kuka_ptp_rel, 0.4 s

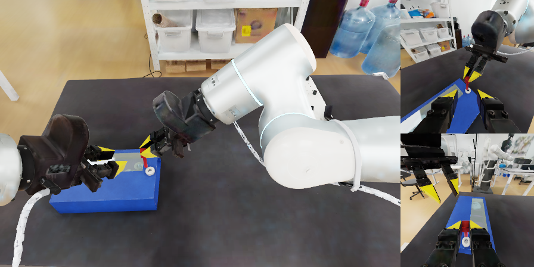R joints -13 -74 41 103 -64 57 -29, 529 156 139, -13 80 -59, 99 16 -1, 13. L joints 65 -8 -54 139 66 83 6, 479 209 174, 55 -51 -67, -68 -73 0, 36. Camera 173 35 595, 67 0 -75, -1 -100 -1

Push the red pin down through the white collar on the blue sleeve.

R: PTP_REL {A1 -0.09, A2 -0.21, A3 -0.21, A4 -0.02, A5 -0.29, A6 0.25, A7 -0.02}
R: GRIP(0.0)
L: GRIP(36.0)
